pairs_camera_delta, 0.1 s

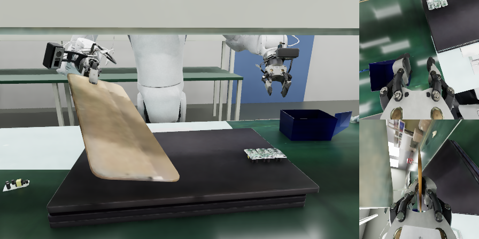R -234 -96 634, 37 51 -77, -42 83 35, 5. L 353 -98 848, -11 87 -48, -99 -5 14, 40. Camera 353, 0 -95 -31

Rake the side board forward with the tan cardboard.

R: position x=+34 y=+8 z=-13 rotation rx=-0.6 ry=-2.0 rz=+1.3 grip=-5 | L: position x=+0 y=+0 z=+0 rotation rx=+0.1 ry=-0.1 rz=+0.1 grip=+1
